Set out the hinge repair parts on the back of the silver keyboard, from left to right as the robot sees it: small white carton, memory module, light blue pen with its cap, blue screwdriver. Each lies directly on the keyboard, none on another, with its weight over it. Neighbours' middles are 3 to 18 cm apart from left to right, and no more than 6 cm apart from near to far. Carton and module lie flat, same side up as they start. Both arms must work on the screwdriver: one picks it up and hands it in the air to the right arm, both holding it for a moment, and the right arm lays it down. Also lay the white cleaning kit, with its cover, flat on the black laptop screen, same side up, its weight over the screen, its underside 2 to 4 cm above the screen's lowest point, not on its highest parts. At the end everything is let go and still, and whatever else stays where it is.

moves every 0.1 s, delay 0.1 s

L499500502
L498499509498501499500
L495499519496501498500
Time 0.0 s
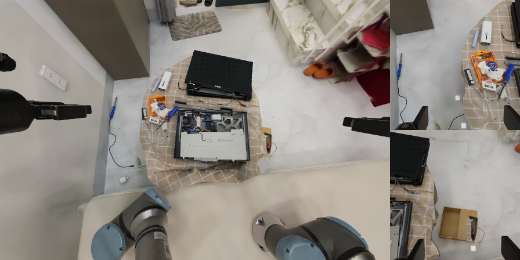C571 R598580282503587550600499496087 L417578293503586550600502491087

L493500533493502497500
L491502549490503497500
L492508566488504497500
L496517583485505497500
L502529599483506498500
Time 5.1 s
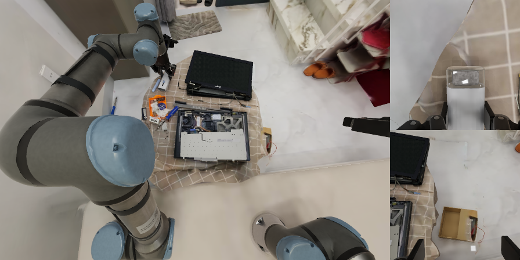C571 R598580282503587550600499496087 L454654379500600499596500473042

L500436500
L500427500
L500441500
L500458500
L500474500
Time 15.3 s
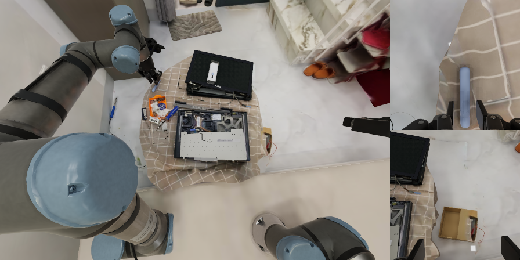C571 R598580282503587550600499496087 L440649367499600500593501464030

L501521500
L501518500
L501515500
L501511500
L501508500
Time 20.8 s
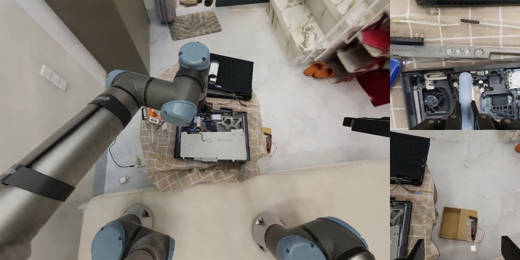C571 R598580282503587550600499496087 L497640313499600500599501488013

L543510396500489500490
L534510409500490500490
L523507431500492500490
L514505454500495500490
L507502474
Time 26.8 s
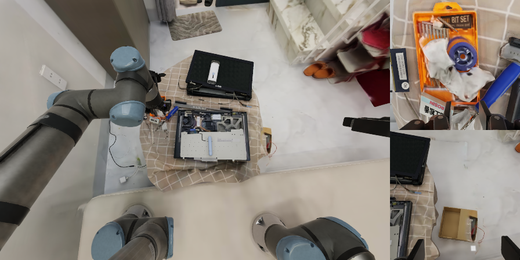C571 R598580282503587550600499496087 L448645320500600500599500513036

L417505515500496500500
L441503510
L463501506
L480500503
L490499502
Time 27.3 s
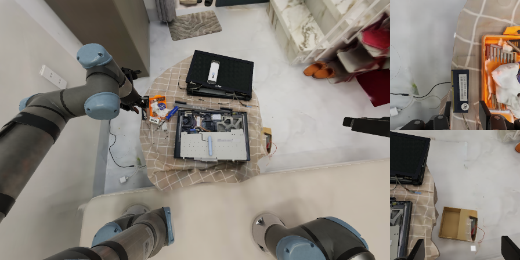C571 R598580282503587550600499496087 L428646324500600499599500516036

L495499502
L497499501
L498499501
L499499501
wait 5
L500504502
L501508502
L502513503
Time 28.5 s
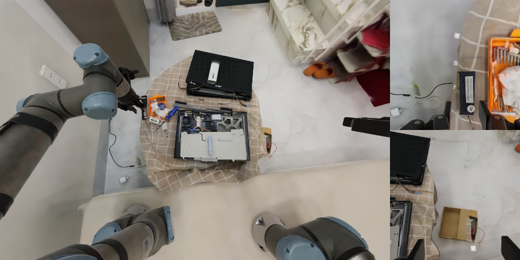C571 R598580282503587550600499496087 L427646324500600500599500516036

L503517502
L503519501
L502519501
L502520500
L501520500
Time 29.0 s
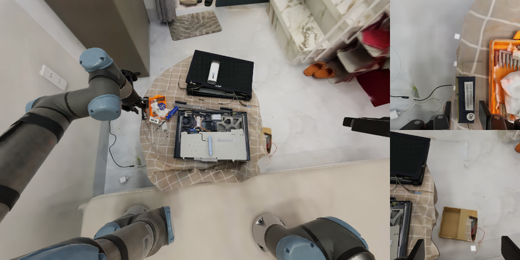C571 R598580282503587550600499496087 L427651325500600500599500516036

L501517499
L501514499
L501510499
L501507499
L501505499500500500464
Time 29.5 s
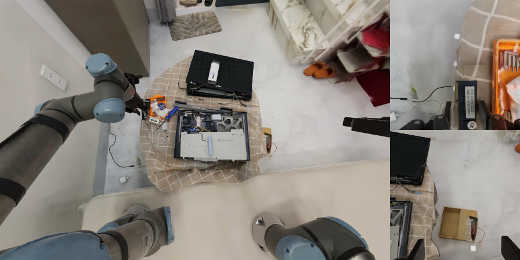C571 R598580282503587550600499496087 L427655325500600500599500516036

L501503499500500500464
L501502499500500500464
hold
L500501499500500500478
L500501499500500500479
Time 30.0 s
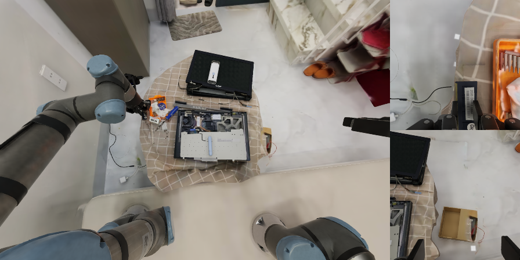C571 R598580282503587550600499496087 L428656325500600500599500516021

L500495499500500500480
L500489499
L500477498
L500465499
L500456500
L500451500
L500460500
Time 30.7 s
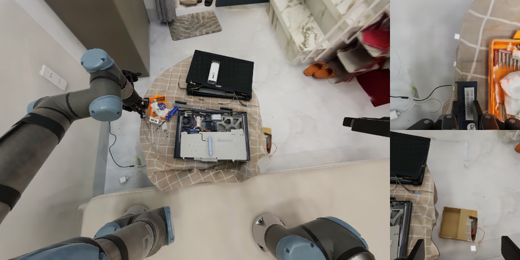C571 R598580282503587550600499496087 L428648325500600500599500516021

L500471500
L500483499
L500490499
L500494499
L500496500
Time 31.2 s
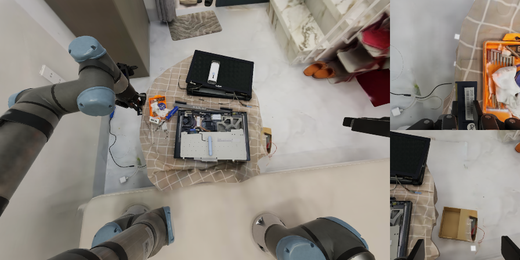C571 R598580282503587550600499496087 L428641325500600500599500516021

L500497500
L500498500
L500498500
L500498500
L500498500
L500498500
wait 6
L510501498
L536502491500502500490
L574503478500504500490
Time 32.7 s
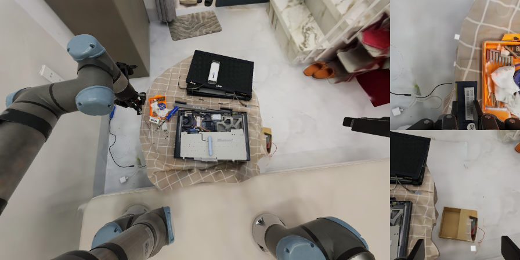C571 R598580282503587550600499496087 L428640325500600500599500516021

L613505459500506500490
L599504462500506500490
L620506444500507500490
L630507425500508500490
L605506436500506500490
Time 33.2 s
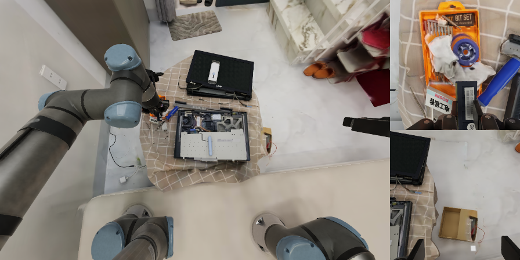C571 R598580282503587550600499496087 L456641315500600500599500511021

L610507419500507500490
L602508411500507500490
L578507428499506500490
L569507428499506500490
L551506442500504500490
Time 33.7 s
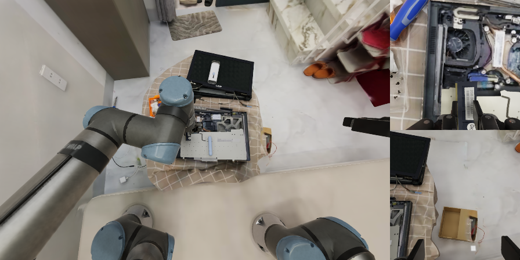C571 R598580282503587550600499496087 L490643290500600500600500503021

L534504458
L521503473
L511502485
L505502492
L502502496
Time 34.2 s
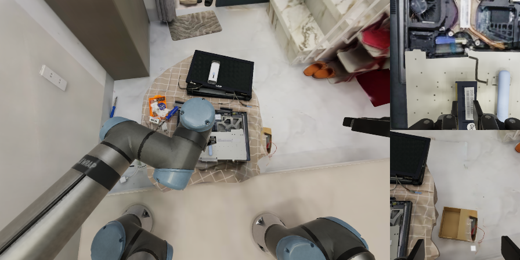C571 R598580282503587550600499496087 L498644280500600500600500501021

L501501498
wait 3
L500505500
L500509500
L500513500
L500516500
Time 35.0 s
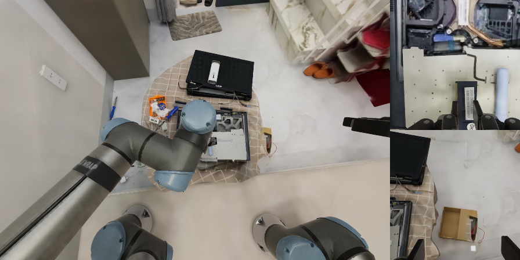C571 R598580282503587550600499496087 L499645280500600501600500501021

L500515499
L500513499
L500510499
L500507500
L500505500499500500515
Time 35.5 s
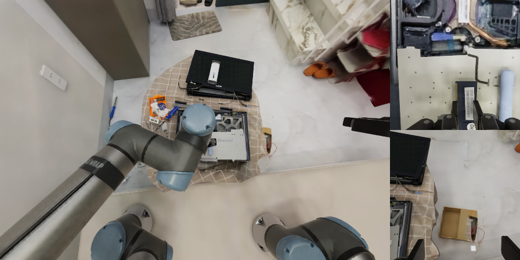C571 R598580282503587550600499496087 L499648280500600501600500501021

L500504500499500500515
L500503500499500500515
L500502500499500500515
L499496500500500500510
L499489500
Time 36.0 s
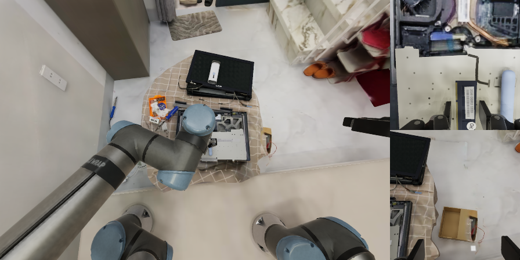C571 R598580282503587550600499496087 L499649280500600500600500501036

L500475500
L500462501
L500466501
L500474500
L500484500
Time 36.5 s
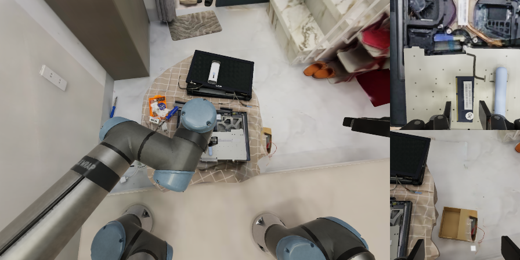C571 R598580282503587550600499496087 L499641280500600500600500501036

L500492500
L500496500
hold
hold
hold
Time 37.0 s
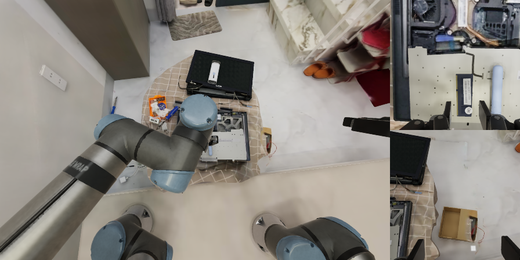C571 R598580282503587550600499496087 L499639280500600500600500501036

hold
L495500506500496500500
L482501519500486500500
L461503538500470500500
L436505557499453500500
L411507572499438500500
L390508578500427500500
L410507561500441500500
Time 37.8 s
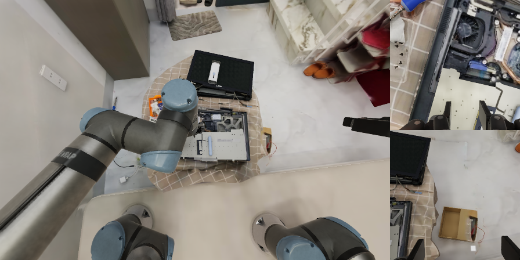C571 R598580282503587550600499496087 L482640294500600500591500542036

L402507556500440500500
L401507548500442500500
L403507541500444500500
L418506531500454500500
L442505520500468500500
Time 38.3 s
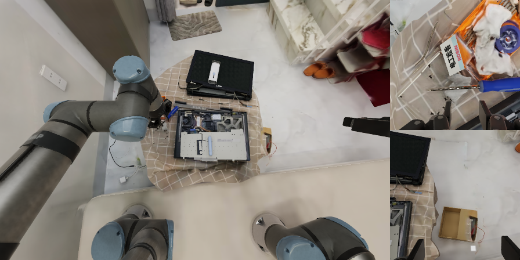C571 R598580282503587550600499496087 L456641309500600500555500584036

L464503512500481500500
L481502506500490500500
L491502503500495500500
L495501502
L498501501
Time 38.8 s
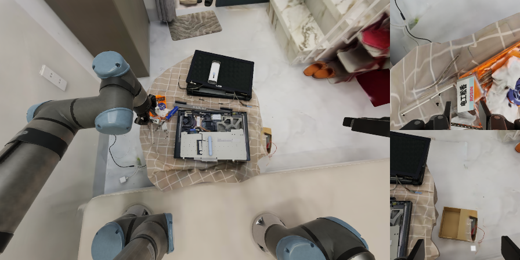C571 R598580282503587550600499496087 L445642313500600500535500594036

L498501501
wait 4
L499505501
L499509502
L499513502
L499516501
L499517501
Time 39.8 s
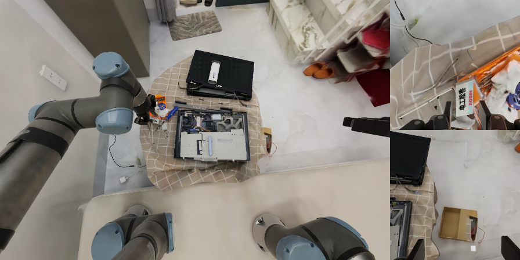C571 R598580282503587550600499496087 L444644314500600500534500594036

L500517500
L500517500
L500518499
L500515499
L500513499
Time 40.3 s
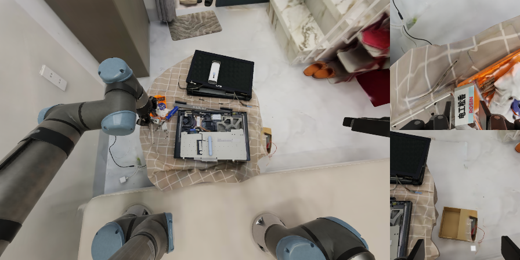C571 R598580282503587550600499496087 L444649314500600500534500594036

L500509499
L501506499
L501504499500499500464
L501503498500499500464
L501502498500499500464
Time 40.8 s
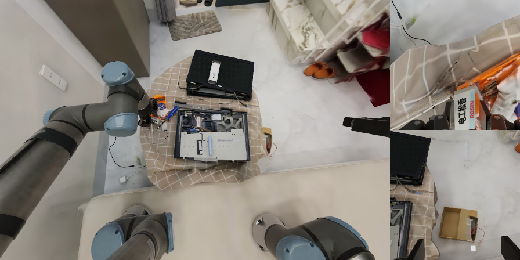C571 R598580282503587550600499496087 L444651314500600500534500594036

L501502498
L501502499499500500478
L501502499499500500483
L501495499499500500483
L501489498499500500483
L501471498
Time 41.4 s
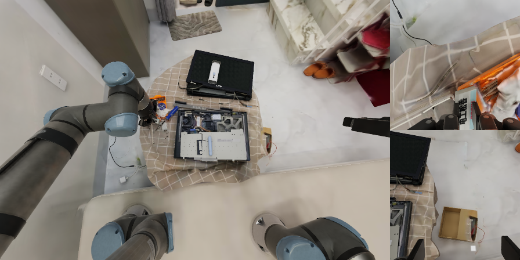C571 R598580282503587550600499496087 L444651314500600500534500594018

L500453499
L500457499
L501467499
L501479499
L501489499
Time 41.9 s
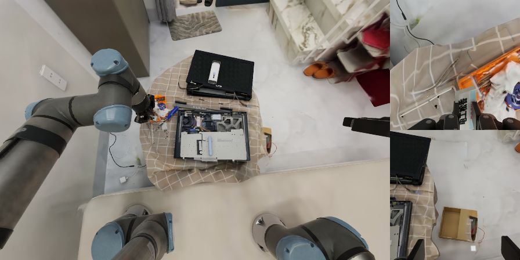C571 R598580282503587550600499496087 L444641314500600499534501594018

L501494499
L501497499
L501498499
hold
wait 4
L504501498500503500490
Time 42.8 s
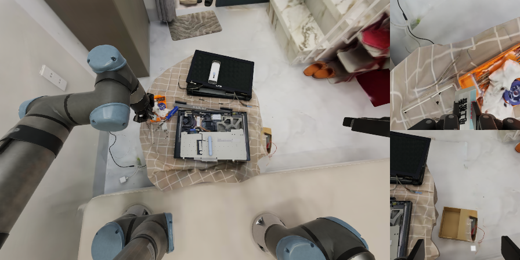C571 R598580282503587550600499496087 L444639313500600499534501594018

L515501493500511500490
L531502484500522500490
L549504473500535500490
L565506461500547500490
L577507449500557500490
L582508440500564500490
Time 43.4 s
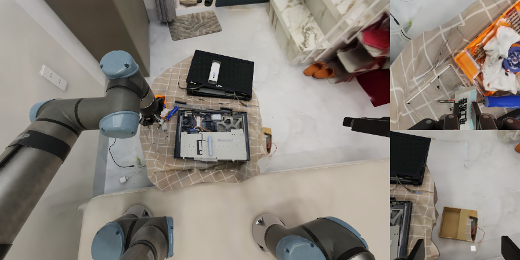C571 R598580282503587550600499496087 L455639308500600500557501582018

L582509433500567500490
L576509430500567500490
L567509433500562500490
L554508440500553500490
L539507454500540500490
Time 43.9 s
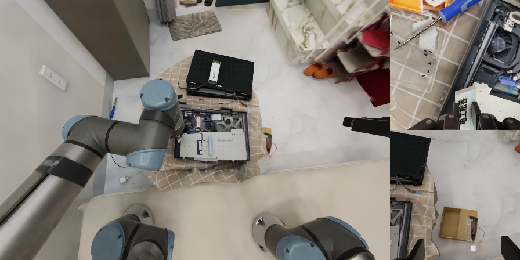C571 R598580282503587550600499496087 L480642287500600500597500524018

L525505469500526500490
L514503482500515500490
L507502490500508500490
L503502495500504500490
L501502498
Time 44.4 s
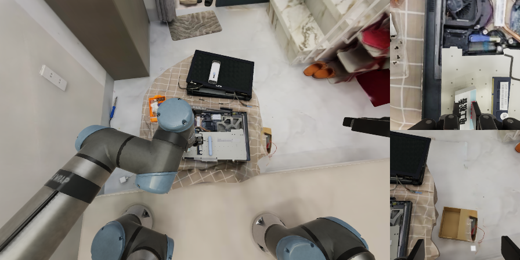C571 R598580282503587550600499496087 L486642280500600500600500502018

hold
hold
L500505499
L500509499
L500513499
L500516500
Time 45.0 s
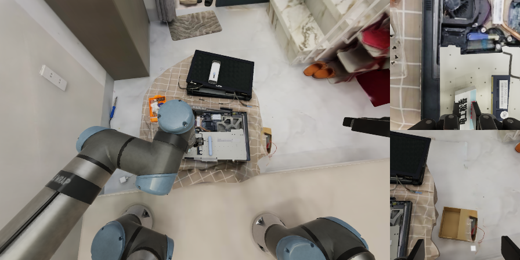C571 R598580282503587550600499496087 L486643279500600500600500501018

L500515500
L500513500
L500509500
L500507500
L500505500500500500519
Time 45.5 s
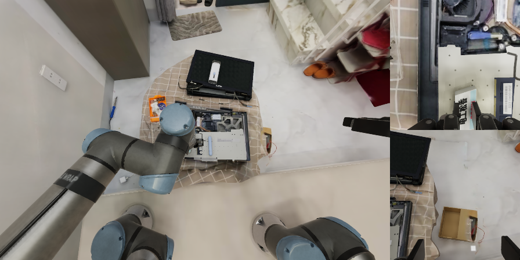C571 R598580282503587550600499496087 L486647279500600500600500501018

L500503500500500500519
L500503500500500500519
L500502500499500500519
L500496499499500500512
L500490499
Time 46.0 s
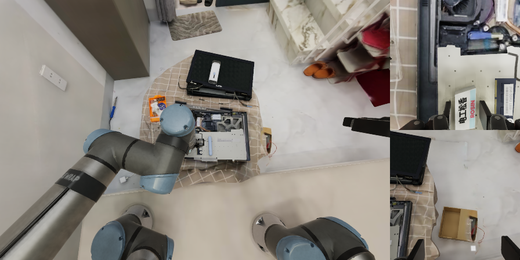C571 R598580282503587550600499496087 L486647279500600500600500501037

L500484500
L500479500
L500477500500500500488
L500476500500500500488
L500481500500500500488
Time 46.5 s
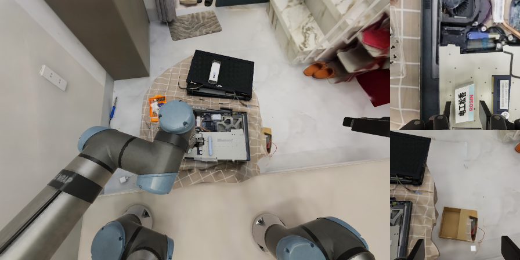C571 R598580282503587550600499496087 L486642279500600500600500501036

L500487500
L500492501
L500496501
L500498501
hold
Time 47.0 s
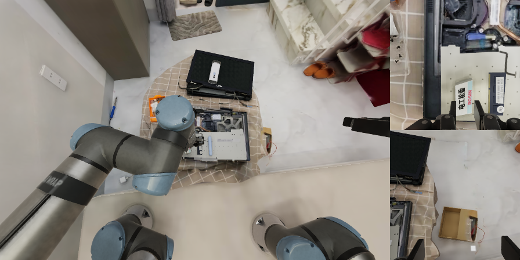C571 R598580282503587550600499496087 L486639279500600500600500501024

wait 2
L498500502
L495500507500503500500
L490500514499507501500
L483501523498512502500
L476501532497517503500
L469502539496521503500
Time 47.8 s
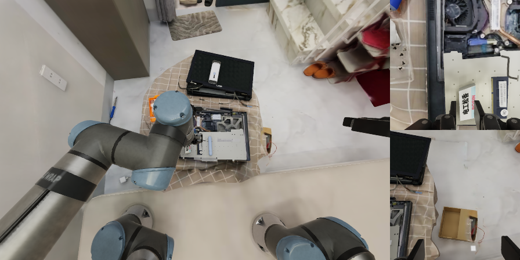C571 R598580282503587550600499496087 L484639282499600499600501496024

L463503545495525503500
L458504549494527503500
L454505550493529503500
L452505549493529502500
L451506547492528502500
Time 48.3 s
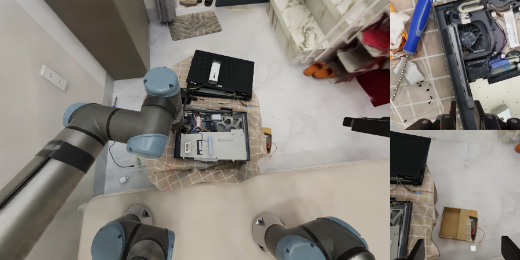C571 R598580282503587550600499496087 L474639296495600495595503470024

L452506543492526501500
L456506537493523501500
L462506530494519500500
L472505522496515500500
L481504514497510500500
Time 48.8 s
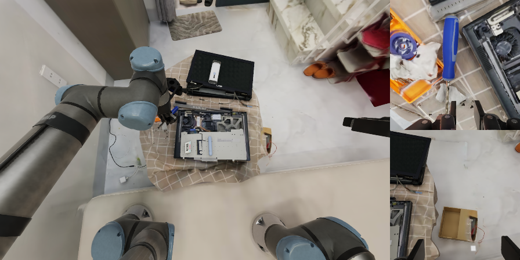C571 R598580282503587550600499496087 L459641309492599489584501445024

L489503508498506500500
L494502504499503500500
L497501502
hold
hold
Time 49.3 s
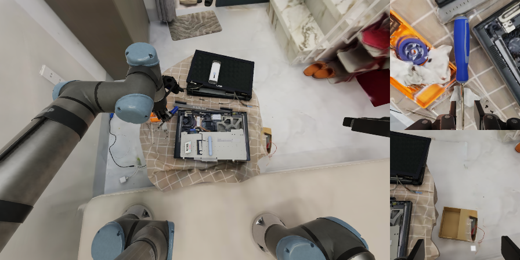C571 R598580282503587550600499496087 L457641311491599488581500441024

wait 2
L499505499
L498509498
L497512497
L496515496500499500500
L496516496
L497517496
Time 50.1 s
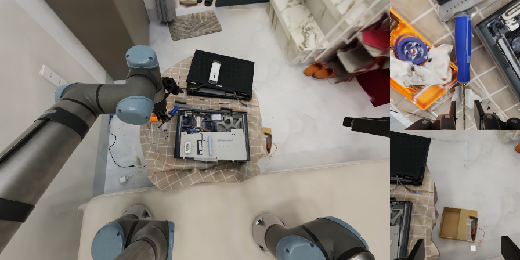C571 R598580282503587550600499496087 L456644310491599488581500441024

L498518497
L498518497
L499515498
L499513498
L499509498
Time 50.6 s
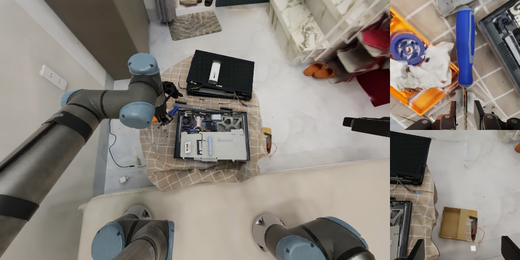C571 R598580282503587550600499496087 L455649310491599488581500442024

L500506499
L500504499500500500476
L500502499500500500476
L500502499500500500476
hold
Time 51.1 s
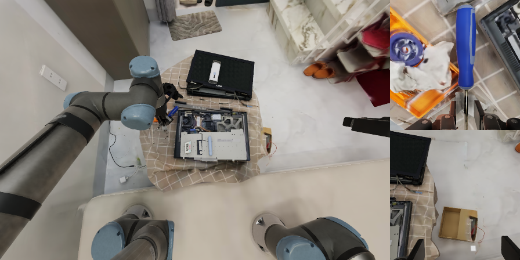C571 R598580282503587550600499496087 L455650309491599488581500442010

L500501499500500500490
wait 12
L500501499
L500495499
L500489499
L500468499
L500448500
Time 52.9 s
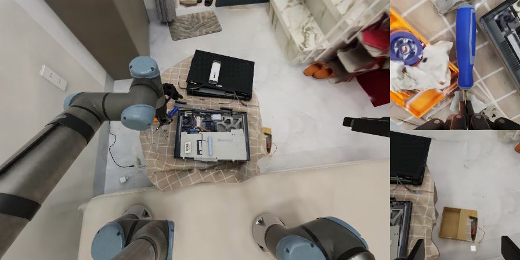C571 R598580282503587550600499496087 L455649309491599488581500442004

L500452501
L500463501
L500477501
L500488501
L500494501
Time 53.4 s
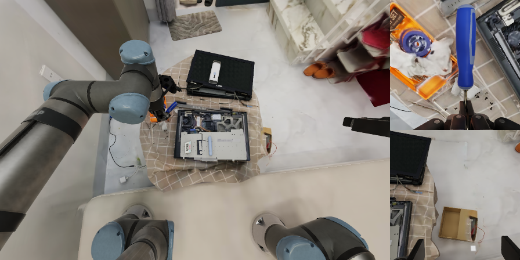C571 R598580282503587550600499496087 L455638309491599488581500442004

hold
L500502500
L500504500
L500505500
L500505500
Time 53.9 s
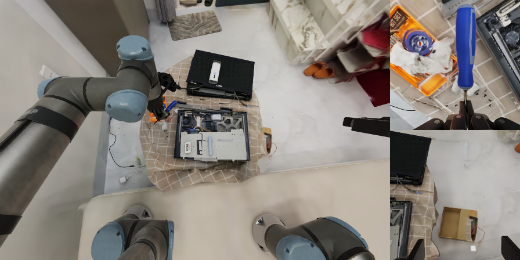C571 R598580282503587550600499496087 L455636309491599488581500442004

L500505500
L500504500
L500503500
hold
hold
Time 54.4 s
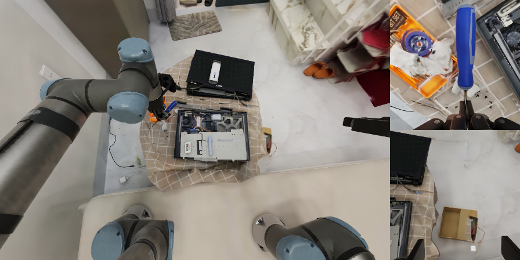C571 R598580282503587550600499496087 L455637309491599488581500442004

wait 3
L506499497498501498496
L520500490494502492496
L541500480489505484496
L564498468484507475496
L585492458480508467496
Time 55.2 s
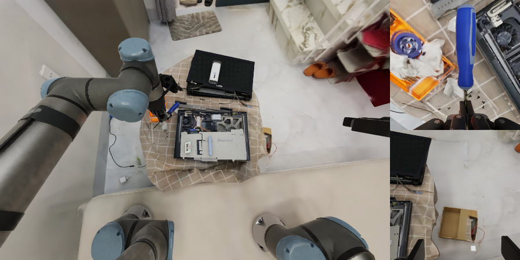C571 R598580282503587550600499496087 L459638307497599484580493440004

L598483453477508461496
L603473452477506458496
L599465457478503459496
L586462465481501464496
L566467475486500472496
